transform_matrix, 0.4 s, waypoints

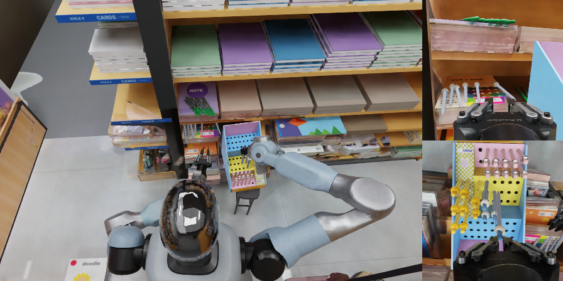R 505 -194 252, 56 12 -82, -22 98 -1, 9. L 580 -1 124, 98 -11 -15, -11 -99 4, 21. Camera -141 -49 1286, 55 2 -83, 4 -100 0
right matrix: -0.800 -0.218 0.559 0.505 -0.182 0.976 0.120 -0.194 -0.572 -0.006 -0.820 0.252; gripper: 0.009
left matrix: 0.155 -0.110 0.982 0.580 0.021 -0.993 -0.115 -0.001 0.988 0.039 -0.152 0.124; gripper: 0.021

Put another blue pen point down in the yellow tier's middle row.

right matrix: -0.798 -0.225 0.559 0.498 -0.183 0.974 0.132 -0.206 -0.575 0.003 -0.818 0.233; gripper: 0.000
left matrix: 0.396 0.001 0.918 0.671 0.023 -1.000 -0.009 0.026 0.918 0.025 -0.396 0.099
